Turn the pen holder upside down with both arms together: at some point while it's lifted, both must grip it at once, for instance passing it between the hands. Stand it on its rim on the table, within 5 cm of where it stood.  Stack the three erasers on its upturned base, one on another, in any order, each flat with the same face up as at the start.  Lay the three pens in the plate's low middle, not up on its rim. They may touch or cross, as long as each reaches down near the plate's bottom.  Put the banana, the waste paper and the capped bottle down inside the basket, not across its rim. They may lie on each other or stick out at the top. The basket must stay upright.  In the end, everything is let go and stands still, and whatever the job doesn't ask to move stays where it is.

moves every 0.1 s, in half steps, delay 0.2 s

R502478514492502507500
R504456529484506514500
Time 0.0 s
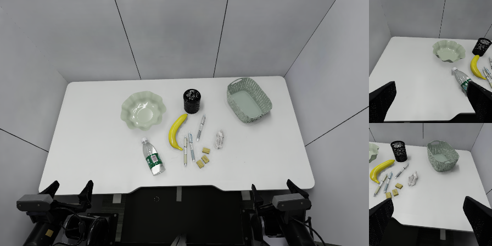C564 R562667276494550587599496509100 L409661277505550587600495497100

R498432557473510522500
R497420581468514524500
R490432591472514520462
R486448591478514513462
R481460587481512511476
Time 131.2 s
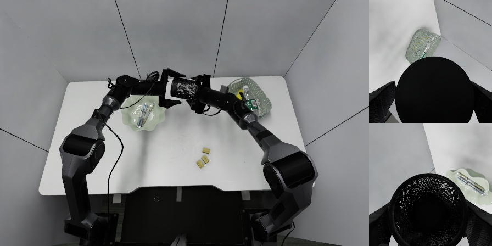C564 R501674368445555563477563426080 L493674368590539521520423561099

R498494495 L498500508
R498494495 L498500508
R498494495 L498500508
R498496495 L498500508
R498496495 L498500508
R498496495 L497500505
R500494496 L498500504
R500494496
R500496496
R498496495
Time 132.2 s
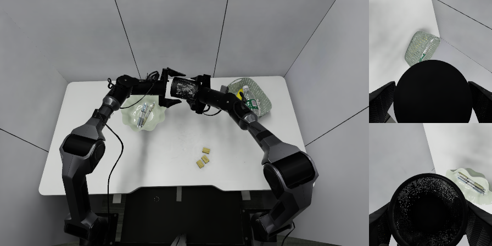C564 R501674368445555563477563426080 L492674369589539522519423561099

R498496495
R497496496
R497494496
R497494496 L500500500500500500494
R499494497 L500500500500500500494
R499494497 L500500500500500500488
R499494497 L500500500500500500488
R497496496 L500500500500500500488
R497494496 L500500500500500500488
R499494497 L500500500500500500488
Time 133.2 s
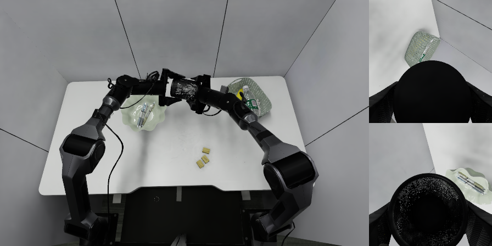C564 R501674367445555563477563426080 L492674369589539523519423561083

R499494497 L500502500500500500488
R499494497 L500500500500500500494
R499494497 L500500500500500500494
R499494497 L500500500500500500494
R499494497 L500500500500500500504
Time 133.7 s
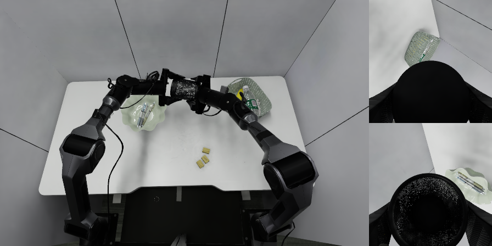C564 R501674367445555563477563425080 L492674369589539523519423561080

R501494498
R501494498
R500494500
R498494499
R498494499
R498494499
R500494500
R500494500
R498494499
R498494499
R500494500
R500494500502500501520
R498494499502500501520
R500498500500500500513
R500506500
R499508502
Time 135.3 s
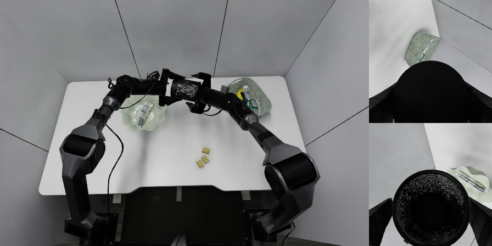C564 R501672367445554564476563426099 L493674369589539523519423561080

R499506502
R499506502
R499506502
R499506502
R499506502
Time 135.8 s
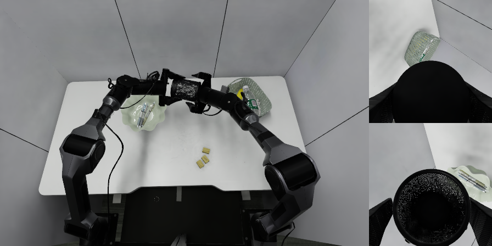C564 R501672367445554564475562426099 L493674369589539523519423561080

R499506502
R497506501
R498506499
R498506499
R498508499
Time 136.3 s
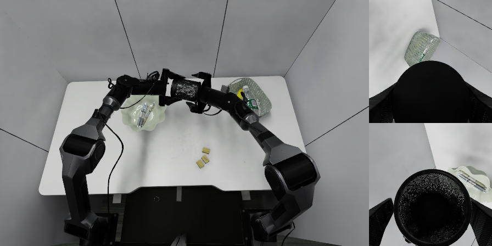C564 R501672367445554564476563426099 L493674369589539523519423561080

R498506499
R498506499
R498506499
R498508499
R514492480
R531476460
R546462444
R539470457
R544474457504500488500
R549478451509498478500
R547480454508496475500
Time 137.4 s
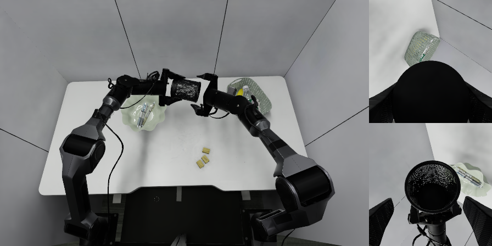C564 R507665360445553564477564427099 L493674369589539523519423561080

R550482458511494470500 L499516506513502509500
R554488460512494463500 L498532513526506520500
R563498460514492458500 L502540514536510527500
R567502460514492453500 L508542511537512529500
R571508464512490453500 L514534507539514530500
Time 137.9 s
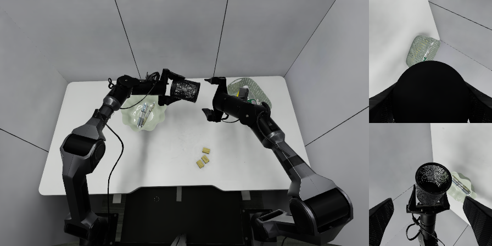C564 R517659351454558567496574433099 L491678371586544525526419552080

R572514467511488452500 L517526506539514530500
R575520470509488451500 L517522506539514530500
R574526472509486451500 L516520508539514530500
R574530477507486450500 L518522509538516532500
R573532478505484449500 L518522509538516532500
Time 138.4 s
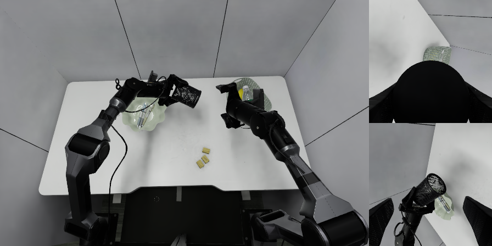C564 R530660345466564569522577440099 L493685373579554528546416530080

R575534479503484448500 L516522508538518532500
R575536479503482450500 L516522508537518534500
R575538479500482451500 L515520510537518534500
R574538481498480450500 L517520511535518533500
R574538481495480451500 L517520511535518533500
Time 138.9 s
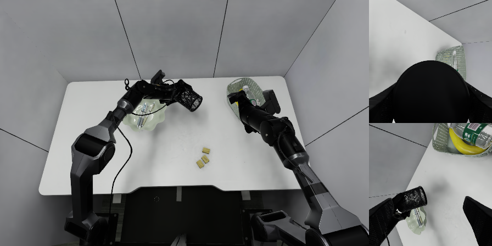C564 R546665341482570569554566448099 L495691375569564533568426502080

R574538481495478451500 L517520511535518533500
R575536479493478452500 L517520511534520535500
R576536477493478452500 L517518511534520535500
R575534475490478453500 L517516511532522534500
R575532475487476454500 L517516511532522534500
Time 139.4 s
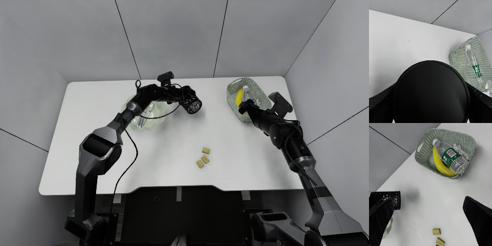C564 R559671338494575566577546455099 L496697376559571538580444480080

R576530473485476454500 L517516511531522536500
R578528469484474456500 L517516511531522536500
R580526466482476460500 L518514509530520535500
R576522464484478465500 L518512509528518529500
R563518467487482473500 L515506510522516522500
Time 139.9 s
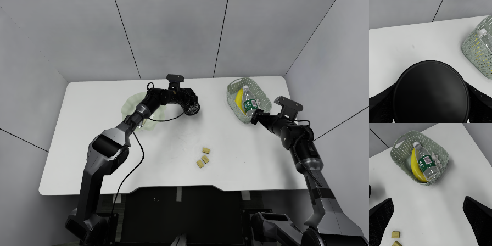C564 R575675334508579560592517466099 L498702378547577542586470459080

R538512477490488484500 L517512511523516525500
R515510487494494495500 L519518512524518528500
R502508492 L518512509520516523500
R498506495 L515512505513510513500
R497506496 L513510504509504504500
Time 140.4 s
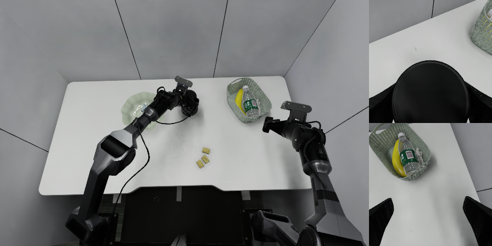C564 R585677330514582556597500475099 L499707379537580547583494445080

R497506496 L512508504506502501500
R499504497 L512508504506502501500
R499506497 L511510501
R497506496 L511512501
R499504497 L511512501
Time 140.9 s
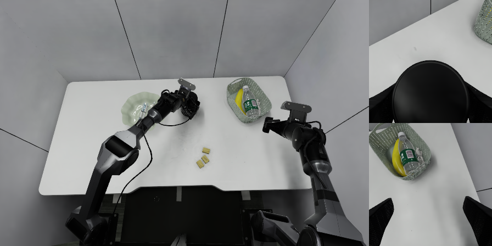C564 R585677330514582556597500475099 L500711380535580549582500442080

R499504497 L510510498
R497506496 L508506497
R497504496 L509504496
R499504497 L507504495
R499504497 L507504495
